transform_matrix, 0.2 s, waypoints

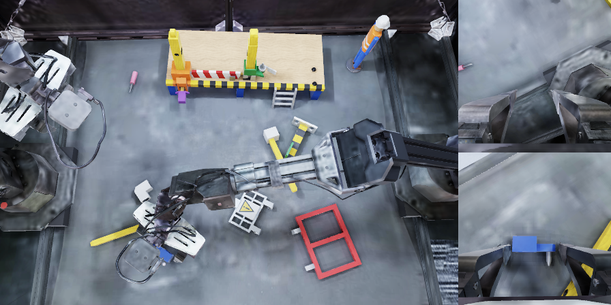R -149 162 15, -44 29 -85, 56 83 -1, 62. L 90 330 212, 0 0 -100, -88 48 0, 41. Camera -177 20 787, 31 -1 -95, -3 -100 0
right matrix: -0.703 0.561 -0.437 -0.149 0.480 0.828 0.290 0.162 0.525 -0.006 -0.851 0.015; gripper: 0.062
left matrix: -0.483 -0.876 0.000 0.090 -0.876 0.483 -0.001 0.330 0.001 0.000 -1.000 0.212; gripper: 0.041

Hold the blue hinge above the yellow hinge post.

right matrix: -0.704 0.561 -0.436 -0.149 0.481 0.828 0.289 0.162 0.523 -0.007 -0.852 0.015
left matrix: -0.483 -0.875 -0.002 0.090 -0.875 0.483 0.001 0.330 0.000 0.002 -1.000 0.212; gripper: 0.042
